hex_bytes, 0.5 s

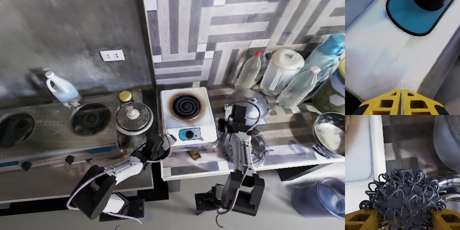R 252 818 451, 2 81 58, 100 -2 -2, 38. L -45 904 376, 48 66 57, 66 15 -73, 0. Camera 978, -2 85 53, 100 3 0

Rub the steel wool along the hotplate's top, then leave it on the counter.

6C7ABF74575989F8F8B408B28D97378AF78E6F78E3
